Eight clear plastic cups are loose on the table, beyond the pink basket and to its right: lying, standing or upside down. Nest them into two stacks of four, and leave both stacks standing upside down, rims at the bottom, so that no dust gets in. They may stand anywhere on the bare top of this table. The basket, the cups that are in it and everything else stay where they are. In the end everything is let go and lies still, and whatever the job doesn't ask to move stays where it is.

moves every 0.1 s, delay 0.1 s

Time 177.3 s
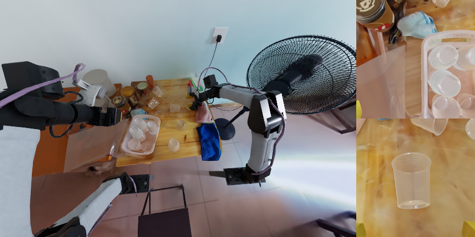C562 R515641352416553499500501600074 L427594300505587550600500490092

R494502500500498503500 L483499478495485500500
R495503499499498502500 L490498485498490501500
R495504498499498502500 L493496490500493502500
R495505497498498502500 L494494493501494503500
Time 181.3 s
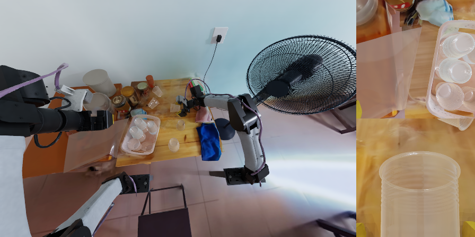C562 R497659350414550493493502600073 L422593294498589546600499506092

R497506502500501499491
R498507501500501499491
R498507501500501499491
R498507501500501499491
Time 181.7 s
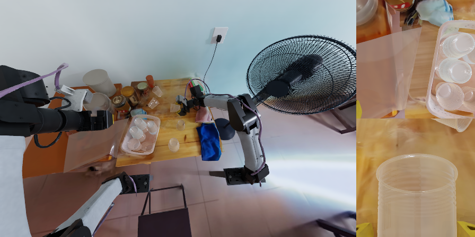C562 R497659351413550494494502600061 L422593294498589546600499506092

R498508501499501498491
R498508500499501498491
R498508500499501498491
R499508500499501498491
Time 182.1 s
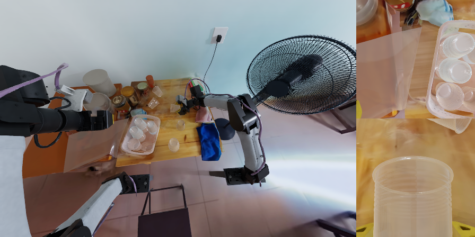C562 R497659351413549494494501600052 L422593294498589546600499506092

R499508500499501498495
R499508500499501498495
R507494499496503497495
R515481498493506496506
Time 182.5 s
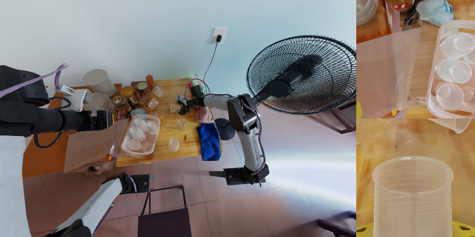C562 R497659351413549494494501600052 L422593294498589546600499506092

R518462500486512495500
R518444500480517494500
R514437499471522493500
R509440494463525492500
